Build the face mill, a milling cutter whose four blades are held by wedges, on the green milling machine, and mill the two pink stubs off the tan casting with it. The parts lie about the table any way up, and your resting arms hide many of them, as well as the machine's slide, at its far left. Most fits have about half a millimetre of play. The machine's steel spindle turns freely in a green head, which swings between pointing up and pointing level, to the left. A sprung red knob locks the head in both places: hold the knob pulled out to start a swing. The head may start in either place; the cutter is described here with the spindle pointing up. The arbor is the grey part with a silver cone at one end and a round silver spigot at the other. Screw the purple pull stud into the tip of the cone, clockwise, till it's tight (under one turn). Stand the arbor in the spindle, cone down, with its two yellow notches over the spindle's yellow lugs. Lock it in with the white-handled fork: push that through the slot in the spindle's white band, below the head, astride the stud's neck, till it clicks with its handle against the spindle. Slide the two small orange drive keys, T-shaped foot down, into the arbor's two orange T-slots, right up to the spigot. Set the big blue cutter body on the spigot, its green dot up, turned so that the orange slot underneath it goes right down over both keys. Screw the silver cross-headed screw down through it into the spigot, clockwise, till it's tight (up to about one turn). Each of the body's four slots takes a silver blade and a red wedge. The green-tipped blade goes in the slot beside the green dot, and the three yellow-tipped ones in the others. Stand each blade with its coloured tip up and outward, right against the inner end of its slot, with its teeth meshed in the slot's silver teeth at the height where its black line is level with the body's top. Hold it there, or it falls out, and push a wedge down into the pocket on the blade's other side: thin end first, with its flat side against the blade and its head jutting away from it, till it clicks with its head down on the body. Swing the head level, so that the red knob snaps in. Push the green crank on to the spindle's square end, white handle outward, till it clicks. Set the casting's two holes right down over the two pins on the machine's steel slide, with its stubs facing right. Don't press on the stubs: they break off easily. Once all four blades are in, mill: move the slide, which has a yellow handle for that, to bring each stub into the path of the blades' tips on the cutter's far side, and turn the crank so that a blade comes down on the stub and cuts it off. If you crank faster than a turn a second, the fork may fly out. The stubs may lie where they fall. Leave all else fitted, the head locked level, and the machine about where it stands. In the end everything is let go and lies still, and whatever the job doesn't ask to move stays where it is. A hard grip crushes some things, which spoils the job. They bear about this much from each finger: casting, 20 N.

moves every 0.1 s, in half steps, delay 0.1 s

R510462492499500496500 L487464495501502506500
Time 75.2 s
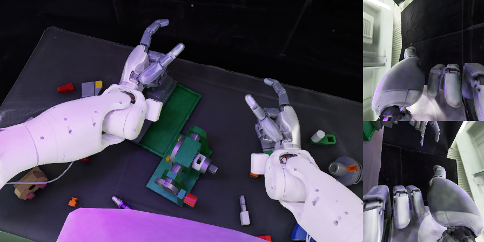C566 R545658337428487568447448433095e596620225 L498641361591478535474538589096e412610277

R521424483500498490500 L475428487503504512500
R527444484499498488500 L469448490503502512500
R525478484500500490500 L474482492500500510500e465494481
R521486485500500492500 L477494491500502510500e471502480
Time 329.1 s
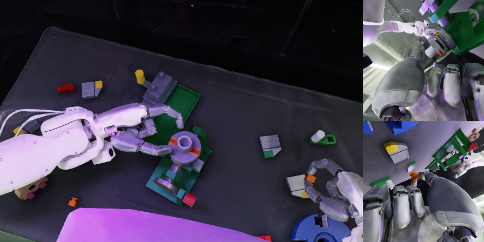C566 R574671290442571541442500418012e612601185 L495649307587527458543501590046e389612257

R474490504
R474490504
R474490504502498500491
R474490504
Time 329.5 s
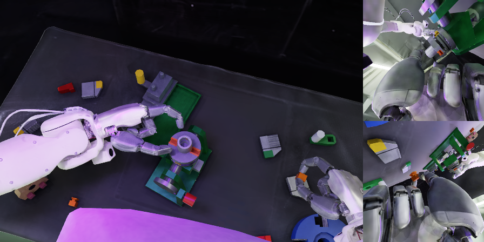C566 R570670291442571540443500418012e612601185 L495649307587527458543501590046e389612257

R482492504
R480492504
R476492503500498500491
R474490504
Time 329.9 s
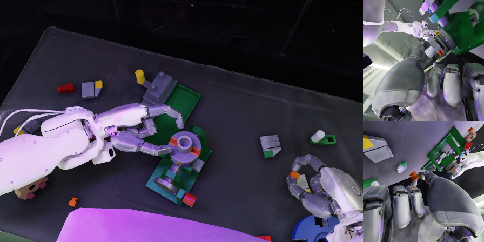C566 R564668292442571540444501417012e612602186 L495649307587527458543501590046e389612257

R474490504
R474490504
R474492504500498500491
R474492504
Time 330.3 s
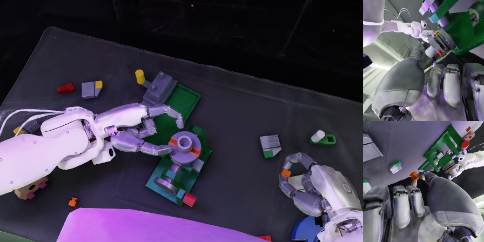C566 R559666292441571540445500417012e612604187 L495649307587527458543501590046e389612257

R480492502
R480492502500498500491
R476492503
R474490504
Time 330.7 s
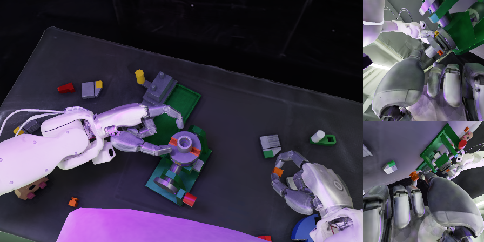C566 R554665293441571539446500416012e612605189 L495649307587527458543501590046e389612257

R474490502500498500491
R474490502
R474490504
R472492504500498500491
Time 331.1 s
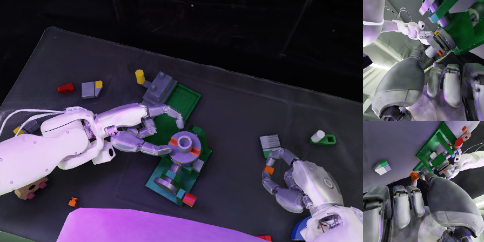C566 R549663293440571538446500416012e611606190 L495649307587527458543501590046e389612257

R480494502
R480494502
R476492503
R474490502500498500491
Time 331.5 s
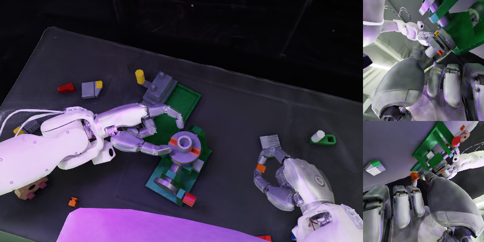C566 R543661294440571538447500415012e610609192 L495649307587527458543501590046e389612257

R474490502
R474490502
R472492502500498500491
R472492504
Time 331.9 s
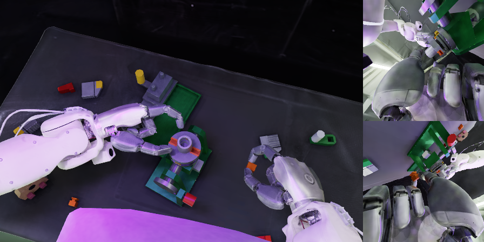C566 R538659294440571537448500415012e610611195 L495649307587527458543501590046e389612257

R480492502
R480492502502498500491e499500515
R476492503e498502517
R474490504
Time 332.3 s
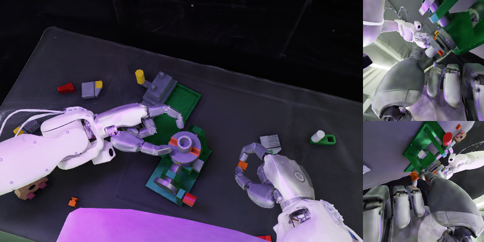C566 R533658295440571537449501414012e609613198 L495649307587527458543501590046e389612257

R474492502500498502491
R474490504
R474490504
R474492502500498500491
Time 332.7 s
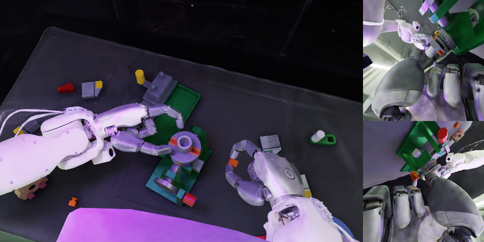C566 R527656295439570536449500414012e607615200 L495649307587527458543501590046e389612257

R480494502
R482494504
R482494502
R482496502
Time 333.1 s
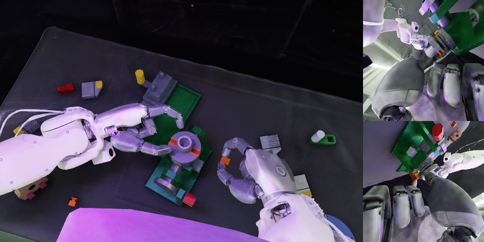C566 R523654296438570536451501413012e604621200 L495649307587527458543501590046e389612257

R482498500e395632433
R483500498496502499491e412596454
R485500499
R490496502
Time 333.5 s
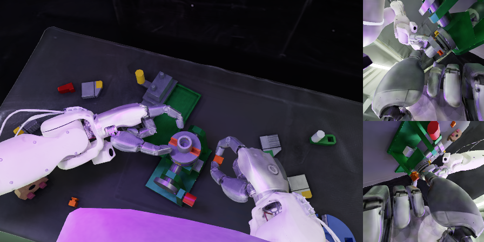C566 R520653296439571535451501413012e589639192 L495649307587527458543501590046e389612257

R490498502
R490498502
R492498502
R494498501
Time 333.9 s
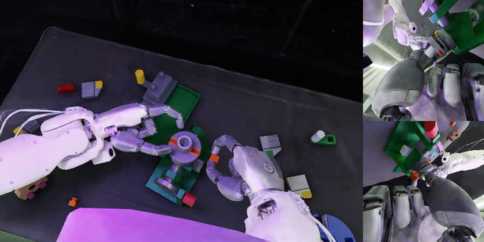C566 R518653297439571535451501413012e584643191 L495649307587527458543501590046e389612257

R494498501
R494498501
R494498501
R492498502e465520489
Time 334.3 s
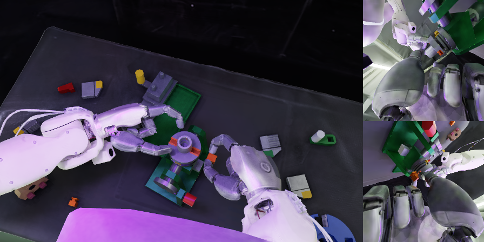C566 R516653297439571535451501413012e581645191 L495649307587527458543501590046e389612257

R492498502e459522489
R492498500
R494498501
R494498501e463516492
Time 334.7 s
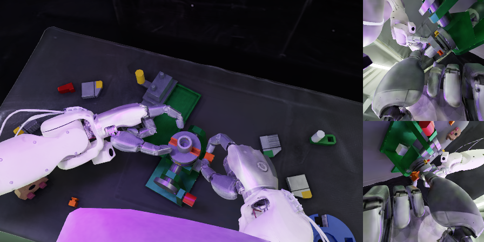C566 R515652297439571535451501413012e575648190 L495649307587527458543501590046e389612257

R494498501500498500491e452520488
R494500501
hold
Re488504494
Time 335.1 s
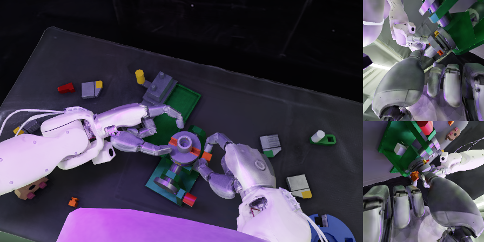C566 R514652298438571534452500412012e569651189 L495649307587527458543501590046e389612257

Re488504494
hold
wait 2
R498500502500502500491
R497500503498504502491
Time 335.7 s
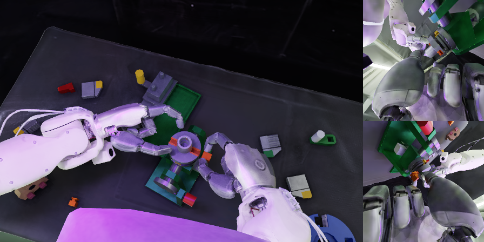C566 R514652298438571535452501413012e567652188 L495649307587527458543501590046e389612257

R495500503e453514492
R495502505500504500491e444516490
R497502503
hold
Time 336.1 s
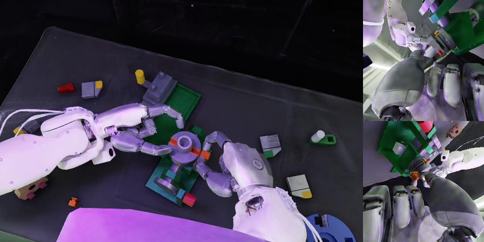C566 R513652299439570536449500414012e560654187 L495649307587527458543501590046e389612257

hold
hold
R496500501
R494500501
R495500503e478504501
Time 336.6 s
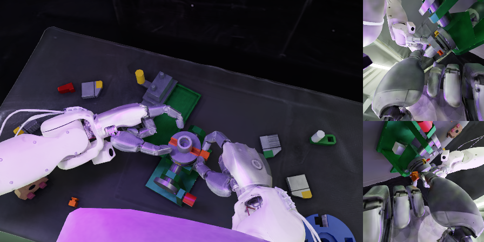C566 R512652299439570536449500414012e559654187 L495649307587527458543501590046e389612257

R495500503e480504500
R494500501
R496500501e509498504 Le500500500
R500500500
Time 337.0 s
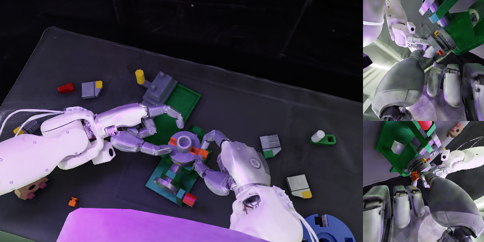C566 R512652299439570536449500414012e557654187 L495649307587527458543501590046e389612257

R500500500
hold
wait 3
R496500501
R495500503
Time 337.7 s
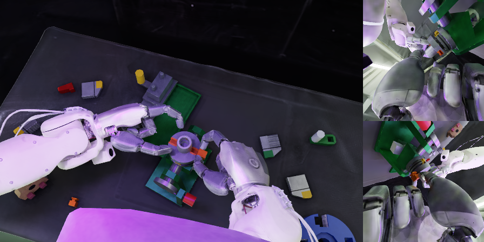C566 R511652299439570536449500414012e558654188 L495649307587527458543501590046e389612257

R495500503
R497500503
R497500503
Re513498505 Le500500500
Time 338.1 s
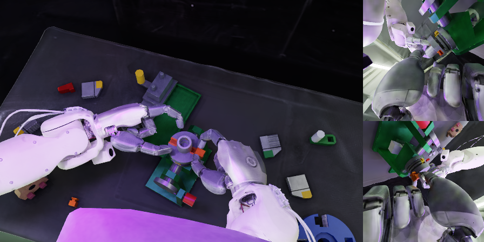C566 R510652300439570536449500414012e558654189 L495649307587527458543501590046e389612257

R497500503
Re504498501 Le500500500
R496500501500498502491e500500500
hold
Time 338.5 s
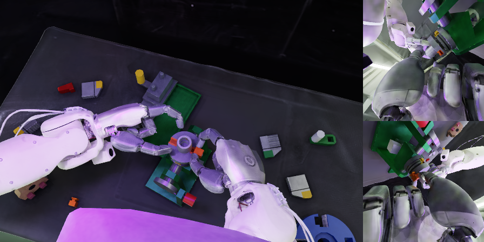C566 R509652300439570536449500414012e559654190 L495649307587527458543501590046e389612257

R497500503
R495500503
R495500503
R497500503
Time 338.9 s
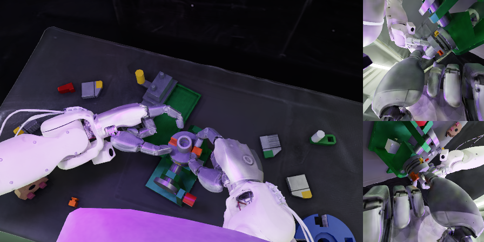C566 R508652301438570535450499413012e559654190 L495649307587527458543501590046e389612257

R497500503
Re511498504 Le500500500
R497500503
R495500503
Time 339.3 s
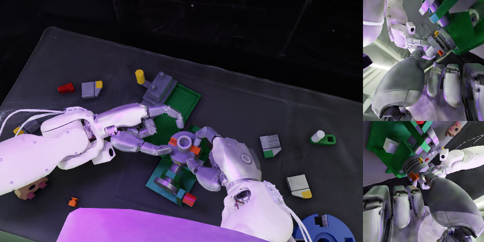C566 R508652301438570536450499413012e559654191 L495649307587527458543501590046e389612257

R500500500
R500500500
hold
hold
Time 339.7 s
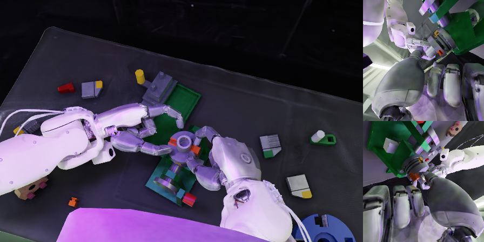C566 R508652301438570536450500414012e559654192 L495649307587527458543501590046e389612257

hold
R500500500500500500523
R500500500500500500523
R500500500500500500515
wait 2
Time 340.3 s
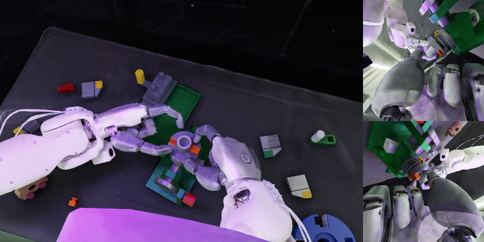C566 R508652301438570536450500414029e560654192 L495649307587527458543501590046e389612257

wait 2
R503500497
R505500497
R507500496e494502493
R507500496e483504489
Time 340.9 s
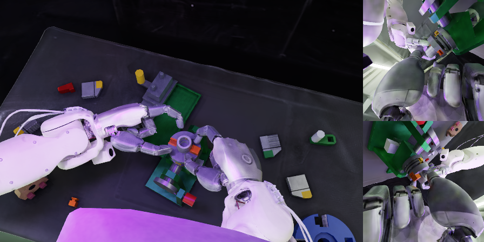C566 R508652301438570536450500413029e560654191 L495649307587527458543501590046e389612257

R507502496
R507500496
R507500496
R507502496
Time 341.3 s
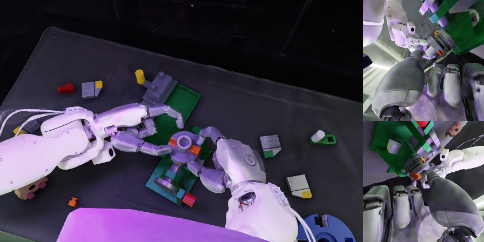C566 R510652300438570536450500414029e558654189 L495649307587527458543501590046e389612257

R507502496
R505500497
R505500497e480504492
R507502496e475504489
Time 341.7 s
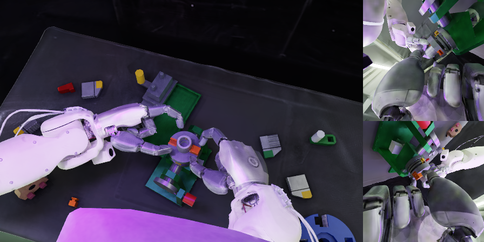C566 R511652300438570536450500413029e559654188 L495649307587527458543501590046e389612257

R505500497
R506500499
hold
hold
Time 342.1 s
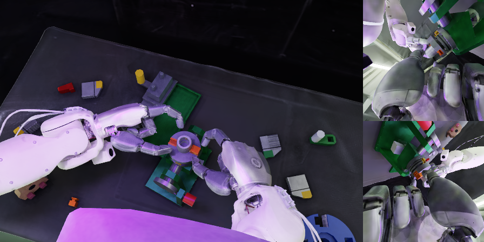C566 R512652299438570536450500414029e556655187 L495649307587527458543501590046e388612257

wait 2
L488502494501500504500
L477504491504498509500
L472508492505498511500
L474506492503498512500
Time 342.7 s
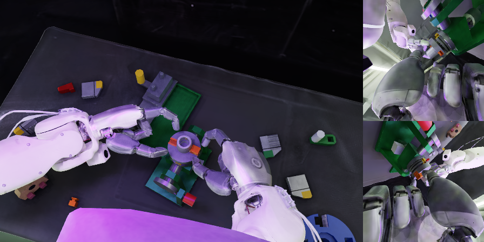C566 R512652299438570536450500414029e556655187 L492649305586531459543501590046e386609256

L474506492503498512500
L474506492504498509500
L482504494503498505500
L482506494502498508494
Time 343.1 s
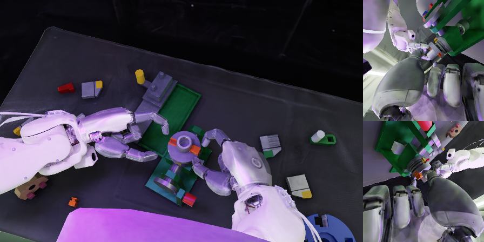C566 R512652299438570536450500414029e556655187 L487650304584538461542502591046e382605253

L477506491503498512494
L474506492505498511500
L474506492505498511500
L474506492503498512500
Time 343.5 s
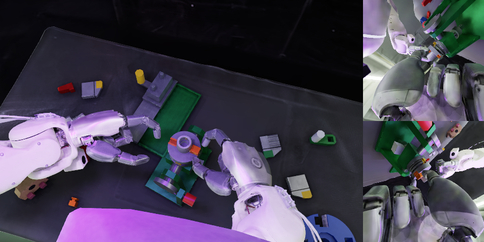C566 R512652299438570536450500414029e556655187 L482651302581545463540503591042e379601251

L474506492504498509500
L482504494503498505500
L482506494502498508500
L478508493503498512500
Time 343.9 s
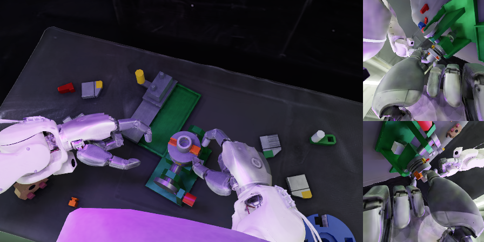C566 R512652299438570536450500414029e556655187 L477652300578551465539503592042e377597248

L474508492505498511500
L473508490504498509500
L474508492503498512500
L474508492503498512500
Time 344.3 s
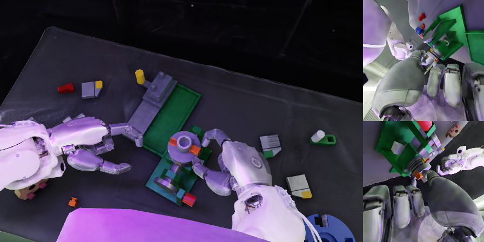C566 R512652299438570536450500414029e556655187 L472653298575558468538503593042e375593245

L482504494502498508500
L482506494504498507500
L478510493504498509500
L475512491502498510500
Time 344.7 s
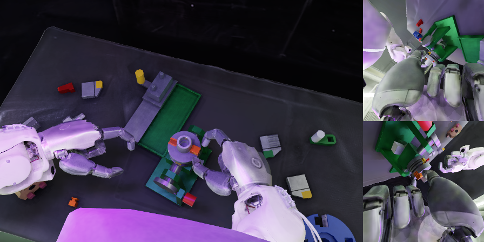C566 R512652299438570536450500414029e556655187 L468654297571563470536504593042e373589243

L475512491504498509500
L475512491505498511500
L475510491503498512500
L480508494502498508500
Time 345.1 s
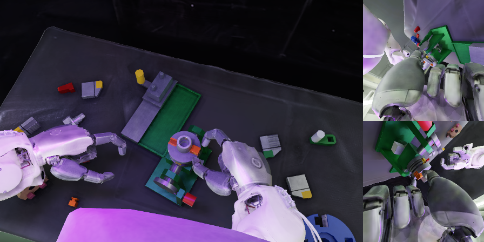C566 R512652299438570536450500414029e556655187 L463657294566570473535504594042e372585240

L480510494504498507500
L477514491504498509500
L475514491502498510500
L476514493502498510500
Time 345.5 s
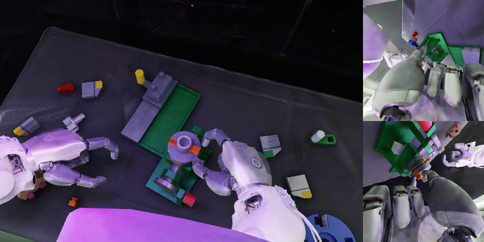C566 R512652299438570536450500414029e556655187 L458659293562575475533504594042e371582238

L478514493504498509500
L477514491504498509500
L475514491502498510500
L478514493502498510500
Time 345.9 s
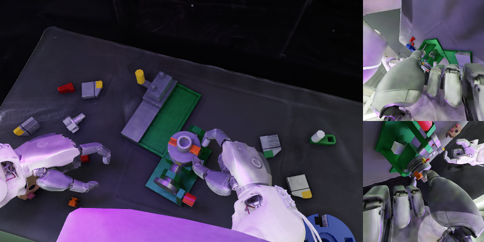C566 R512652299438570536450500414029e556655187 L453662291556580478532504595042e371579236

L478516493504498509500
L478516493504498509500
L478516493502498508500
L477516491502498508500
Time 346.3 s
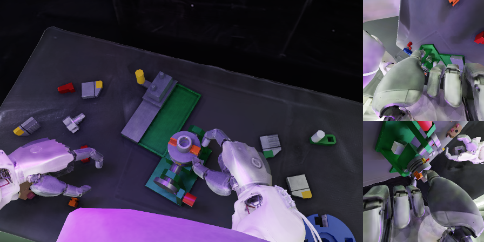C566 R512652299438570536450500414029e556655187 L449665289551584481530504595042e370577234

L478516493504498509500
L480516492504498509500
L484512493502498508500
L484512493501498506500
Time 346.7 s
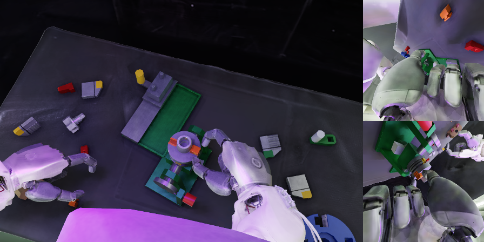C566 R512652299438570536450500414029e556655187 L445668288546587483529503596042e370575234

L482516492504498507500
L480518492504498509500
L478516493502498510500
L478516493502498508500
